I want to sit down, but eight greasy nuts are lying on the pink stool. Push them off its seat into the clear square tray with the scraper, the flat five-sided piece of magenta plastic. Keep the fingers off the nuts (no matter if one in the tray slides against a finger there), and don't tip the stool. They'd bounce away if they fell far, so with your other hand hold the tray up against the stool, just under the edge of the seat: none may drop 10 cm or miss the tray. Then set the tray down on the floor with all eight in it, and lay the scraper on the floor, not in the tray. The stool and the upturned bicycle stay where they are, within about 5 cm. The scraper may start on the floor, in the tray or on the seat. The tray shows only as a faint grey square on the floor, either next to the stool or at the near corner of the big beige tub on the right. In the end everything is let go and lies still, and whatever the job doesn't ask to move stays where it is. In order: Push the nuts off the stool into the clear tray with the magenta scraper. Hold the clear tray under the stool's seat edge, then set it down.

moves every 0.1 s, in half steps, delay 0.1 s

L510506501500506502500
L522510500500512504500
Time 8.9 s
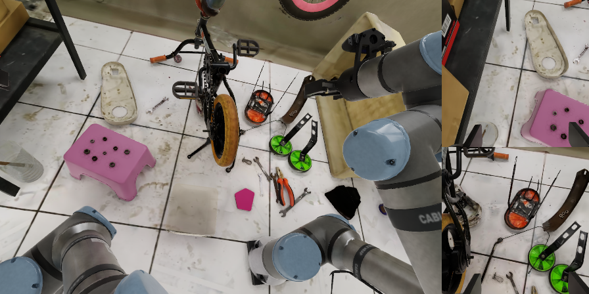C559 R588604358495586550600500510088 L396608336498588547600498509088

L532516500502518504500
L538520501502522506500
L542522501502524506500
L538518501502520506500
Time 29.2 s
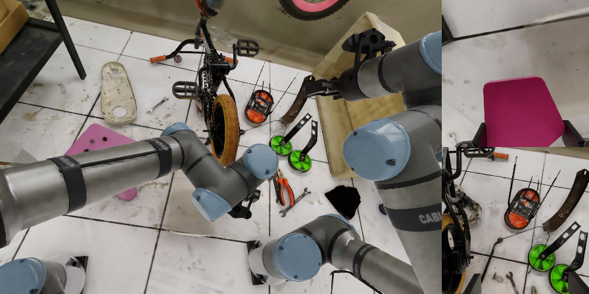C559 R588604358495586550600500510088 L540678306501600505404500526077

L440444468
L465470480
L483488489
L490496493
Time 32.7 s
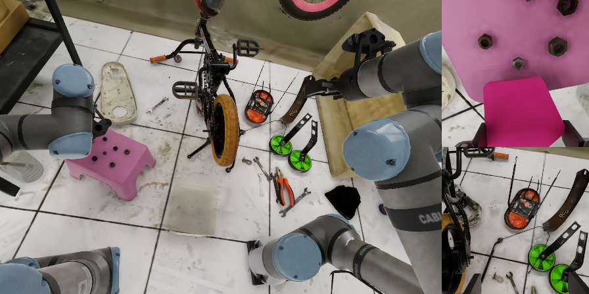C559 R588604358495586550600500510088 L409672354463591518449496414077

L482498495
L492498497
L496498500
hold
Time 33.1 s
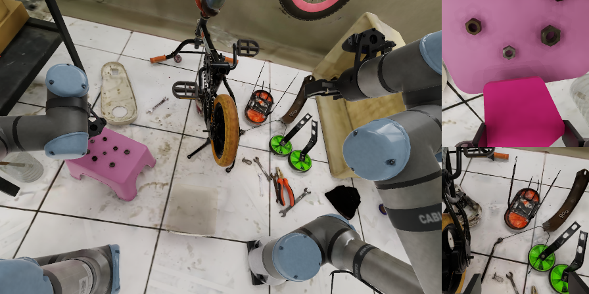C559 R588604358495586550600500510088 L406672353462591517451496413077

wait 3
R494504500
R476512498496494500500
R448526494492486499500
R415544488488476497500
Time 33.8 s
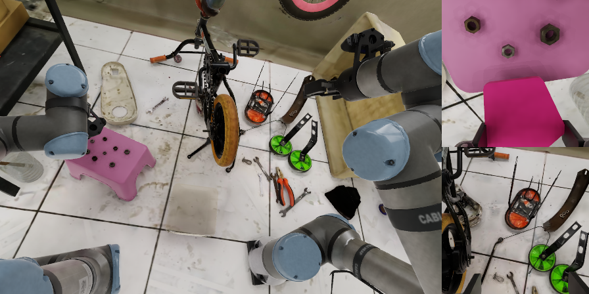C559 R587604358495586550599500510088 L406672353462591517452496413077

R377564479482466497500
R346580465478456494500
R319596447474448492500
R301608424473442488500
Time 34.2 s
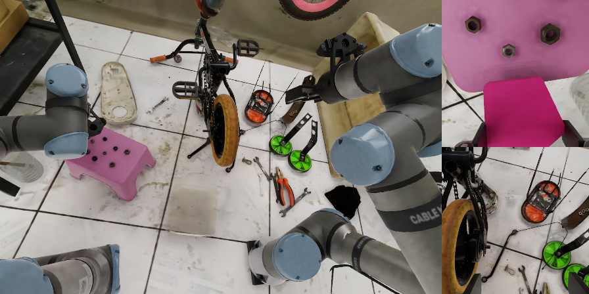C559 R574611356490589543597500523088 L406671353462591517452496413077

R289620397471436484500
R338594412477448486500
R339600390475444484500
R343604369475440480500
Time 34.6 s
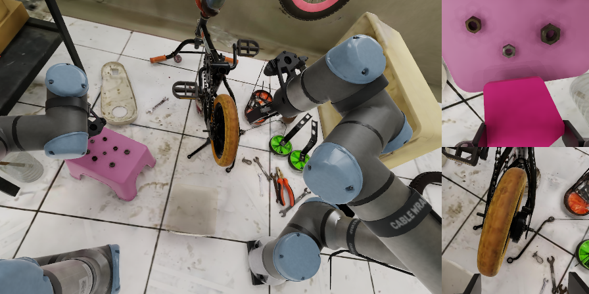C559 R550623346486594530589499546088 L406671353462591517451496413077

R341616338474434476500
R377592365479446479500
R386596348482442477500
R402600333482440473500
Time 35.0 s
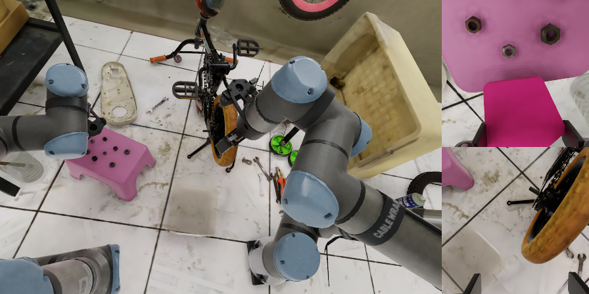C559 R532636330488598517574498567088 L406671353462591517451496413077

R411606311484434469500
R426610296484430465500
R446608294489430463500
R470602301493432463500
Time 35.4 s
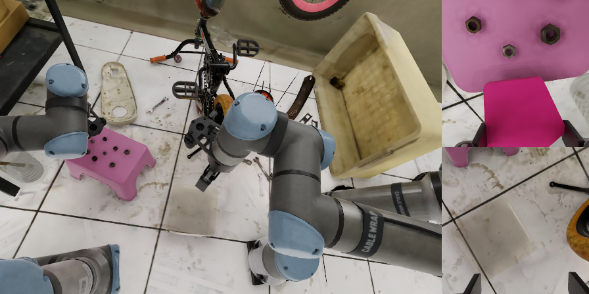C559 R520648309496600508554495584088 L406671353462591517451496413077

R489594317495436464500
R506582336498440468500
R516572359500446470500
R522560385502454476500
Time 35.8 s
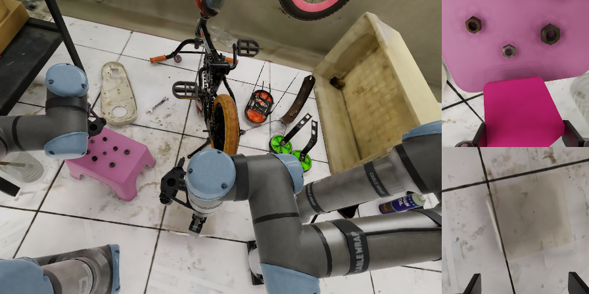C559 R517659286509599506528492596088 L406671353462591517451496413077

R522546411503464480500
R518534437503474486500
R513522461503484490500
R508512476500490494500
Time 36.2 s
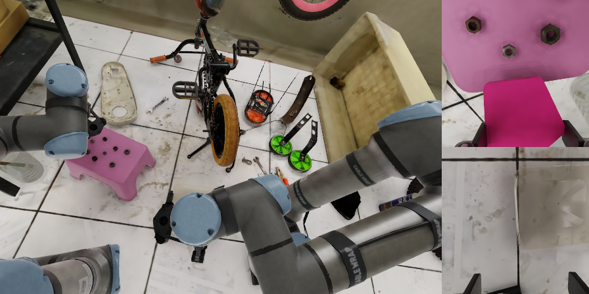C559 R520665274517598509511489599088 L406671353462591517451496413077

R505506488
R502504494
R502502498
hold
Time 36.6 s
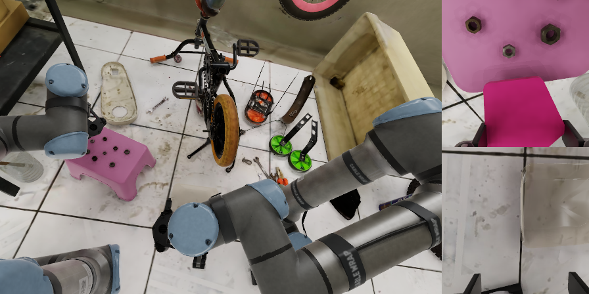C559 R520666272518598510508489599088 L406671353462591517451496413077

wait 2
R496510500
R482536501
R466572504
R451614509
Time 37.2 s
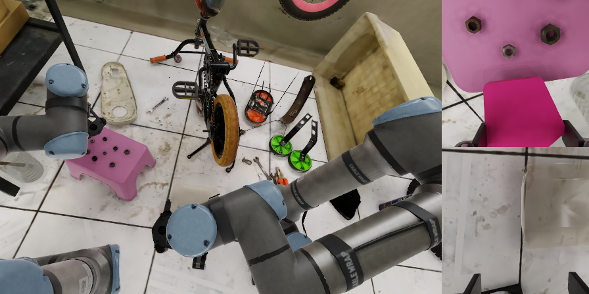C559 R520668272518598510507489599088 L406671353462591517451496413077

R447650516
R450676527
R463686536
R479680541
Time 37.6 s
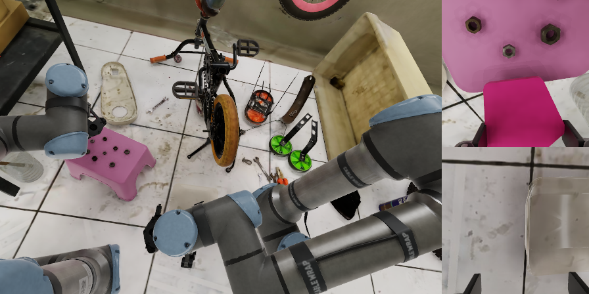C559 R514684273519598510507489599088 L406671353462591517451496413077

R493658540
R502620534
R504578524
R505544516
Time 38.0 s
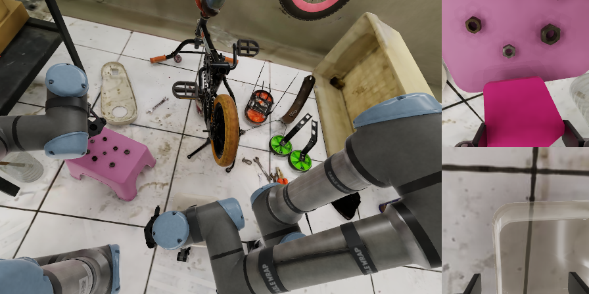C559 R512704278519598510507489599088 L406671353462591517451496413077

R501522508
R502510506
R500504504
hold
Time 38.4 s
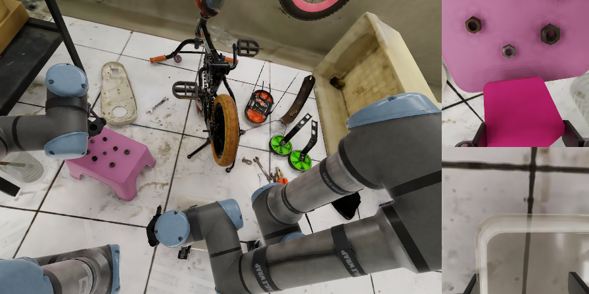C559 R513708279519598510507489599088 L406671353462591517451496413077

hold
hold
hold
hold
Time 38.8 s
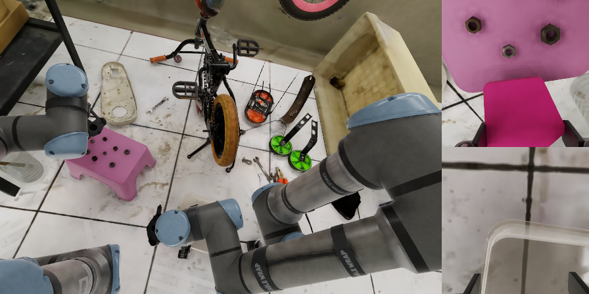C559 R512708279518598510507489599088 L406671353462591517451496413077

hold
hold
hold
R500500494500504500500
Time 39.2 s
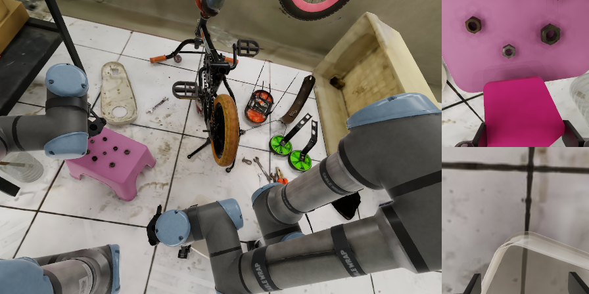C559 R513708280518598510507489599088 L406671353462591517451496413077

R503500480500518502500
R509500461500538502500
R514500443500556502500
R519500433500568500500
R519500433500570500500
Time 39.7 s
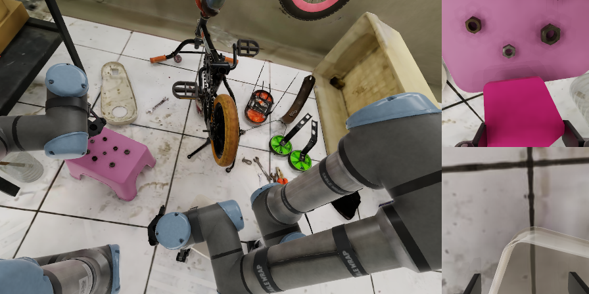C559 R513708276519598507521489597088 L406671353462591517451496413077

R518500443500560498500
R513500461500542498500
R508500474500524498500
R505500486500512498500
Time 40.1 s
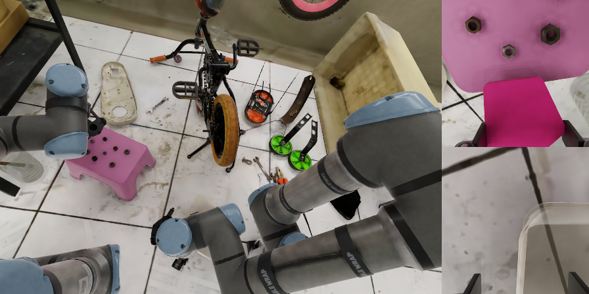C559 R515708269520598502544489589088 L406671353462591517451496413077

R503500492
R502500496
hold
hold
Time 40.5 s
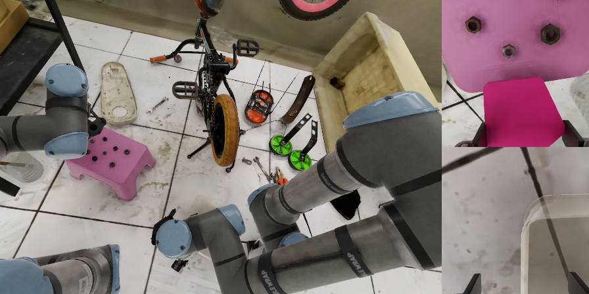C559 R516708268521598502548488587088 L406671353462591517451496413077

hold
hold
hold
R500500500500500502460
R500500500500500502460
